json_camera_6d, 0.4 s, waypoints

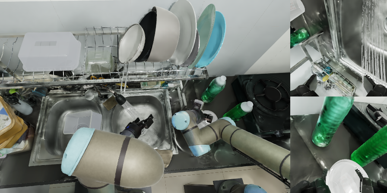R 334 100 961, 61 -1 79, 76 30 -58, 52. L 1 114 931, 44 -43 79, -78 25 58, 87. Camera 1030, 4 -45 -89
{"right": {"position": [0.334, 0.100, 0.961], "rotation": [0.229, -0.954, -0.191, 0.759, 0.298, -0.578], "gripper": 0.052}, "left": {"position": [0.001, 0.114, 0.931], "rotation": [0.441, 0.869, 0.225, -0.780, 0.246, 0.576], "gripper": 0.087}}

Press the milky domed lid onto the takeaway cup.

{"right": {"position": [0.334, 0.100, 0.967], "rotation": [0.230, -0.955, -0.187, 0.760, 0.296, -0.578], "gripper": 0.066}, "left": {"position": [0.000, 0.114, 0.931], "rotation": [0.440, 0.869, 0.225, -0.781, 0.247, 0.574], "gripper": 0.088}}
